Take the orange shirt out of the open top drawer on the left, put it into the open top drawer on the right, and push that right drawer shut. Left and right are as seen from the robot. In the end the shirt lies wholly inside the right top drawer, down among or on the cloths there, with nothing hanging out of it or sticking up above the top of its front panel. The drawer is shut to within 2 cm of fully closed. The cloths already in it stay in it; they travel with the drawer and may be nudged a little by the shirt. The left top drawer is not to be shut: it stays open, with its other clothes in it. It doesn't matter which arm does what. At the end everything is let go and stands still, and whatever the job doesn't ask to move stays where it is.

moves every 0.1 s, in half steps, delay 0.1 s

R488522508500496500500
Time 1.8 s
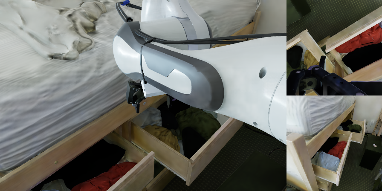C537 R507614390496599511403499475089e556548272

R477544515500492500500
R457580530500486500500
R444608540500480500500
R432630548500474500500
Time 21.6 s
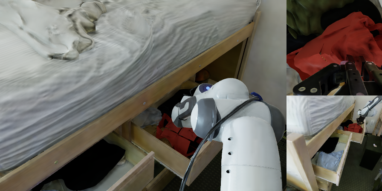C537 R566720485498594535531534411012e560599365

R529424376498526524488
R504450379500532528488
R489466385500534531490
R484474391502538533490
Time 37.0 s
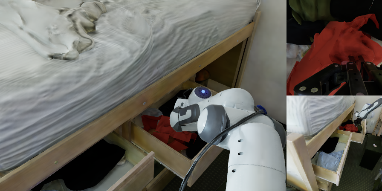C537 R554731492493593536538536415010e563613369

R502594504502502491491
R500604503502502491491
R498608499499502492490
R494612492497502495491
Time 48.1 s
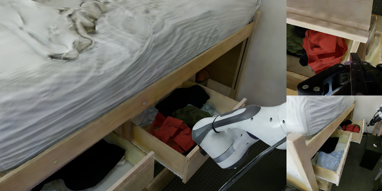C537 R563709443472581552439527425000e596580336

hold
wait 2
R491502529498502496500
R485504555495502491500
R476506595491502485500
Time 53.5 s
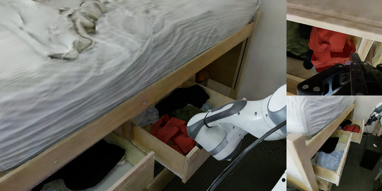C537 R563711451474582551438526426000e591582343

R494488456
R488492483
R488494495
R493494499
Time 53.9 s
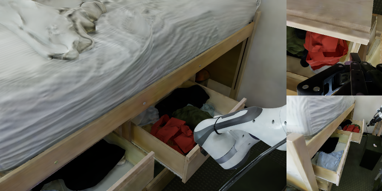C537 R563709443471581552438526426000e597581336

R498496499
hold
R503498497
R503498497
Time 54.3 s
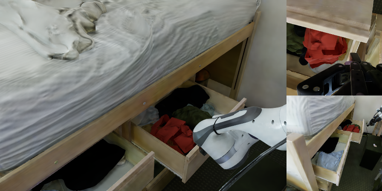C537 R562709443471580552440527425000e597581336

R504500495
R504500495
R503500497
hold
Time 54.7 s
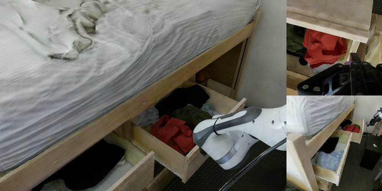C537 R563709443471581552440526425000e597581336

hold
hold
hold
hold
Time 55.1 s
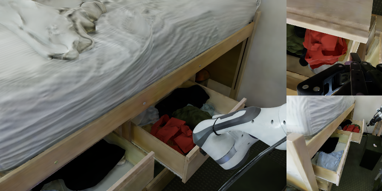C537 R563709443472581551439526425000e596580336

hold
hold
R497502529498502496500
R493506556499502492500
R487508598496502486500
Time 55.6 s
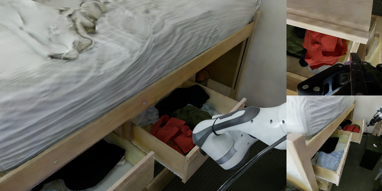C537 R563709444473582551440527425000e594580338

R480508631494502482500
R476510651492502481500
R471510660490502481500
R474516660490502481500
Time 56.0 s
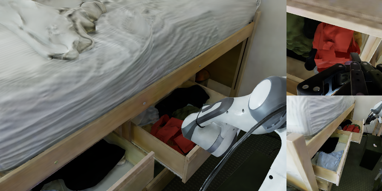C537 R560710460482585550442532425000e579581350

R478524658490502481500
R485536651488502483500
R487552645488502483500
R493564621489502485500
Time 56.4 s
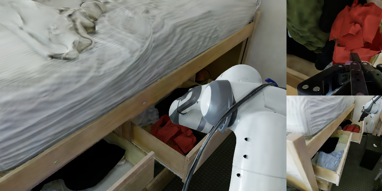C537 R556706482492587548444536425000e558585360

R495570600490500490500
R502568564492500494500
R509564536493500496500
R513558516491500498500
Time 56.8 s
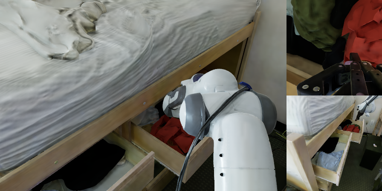C537 R554707496498588547446538425000e550595365

R510554503492498501500
R507550498492498501500
R504550495492498501500
R504544495493498502500
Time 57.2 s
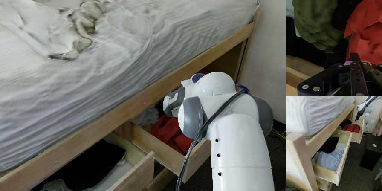C537 R555710497499589545446537425000e549599367

R504532498
R504516501
hold
R497494500
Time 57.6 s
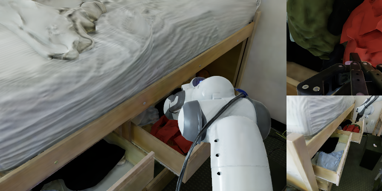C537 R556715497499590544445536424000e550602368

R496492499
R495494496
R497496495
R498498493
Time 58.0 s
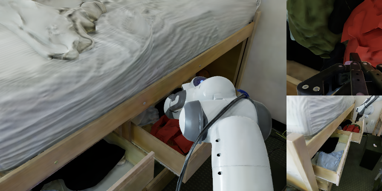C537 R555715498498590544446536424000e551603368

R499498494
R501498493
R501498493
R501498493
R499498494
R499498494
R499496494
R498496496
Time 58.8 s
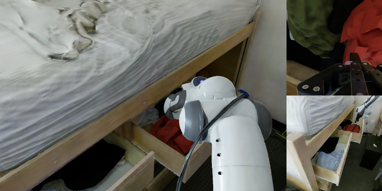C537 R555715498497590544446536424000e551603368

R500498497
hold
hold
hold
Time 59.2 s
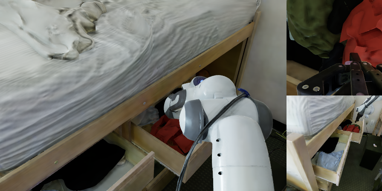C537 R555714497497590544446535424000e551602368

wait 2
R500524503
R500548503
R499574504
R501592508
R503594515
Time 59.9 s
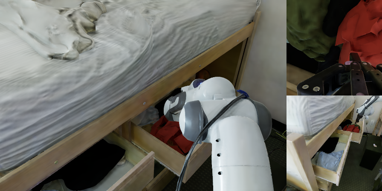C537 R555719495497591541446533423000e551604368

R504588524507500498500
R504574527510500498500
R506562528510500498500
R504556527510500498500
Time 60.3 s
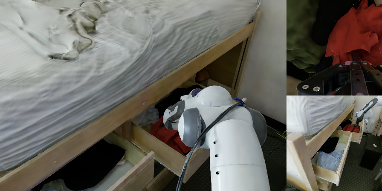C537 R555731493497592540446532422000e551611370

R504552524510500498500
R505552522510500498500
R503556518508500499500
R503560518508498499500
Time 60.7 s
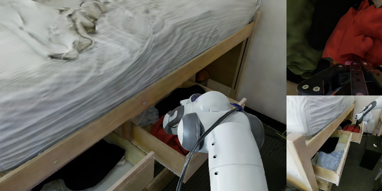C537 R555737493498591540446533423000e551617371

R501564514508498499500
R505564512508500499500
R508564512508500496500
R508564512508500496500
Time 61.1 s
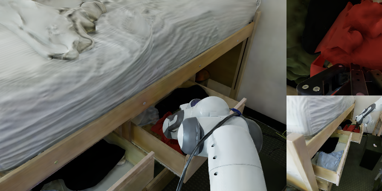C537 R555743492497592540446532423000e551621371

R507562514510500498500
R507560514510500498500
R506568508507498498500
R505566504
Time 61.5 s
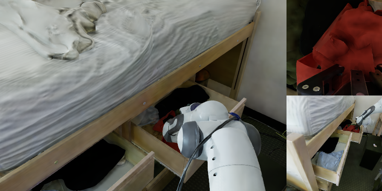C537 R555747493497591542445534423000e552625372

R506564499
R505564497
R505562494
R506562492
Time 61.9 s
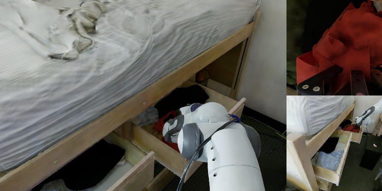C537 R555747494497590543446535424000e552626372

R505562491
R505562491
R505562491
R503562490
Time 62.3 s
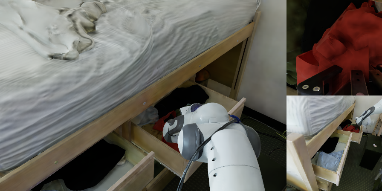C537 R556747494497590543446535424000e552626372

R503560490
R503560490
R503560490
R502532494
R500502497
R501484493
R502466488
R504434480
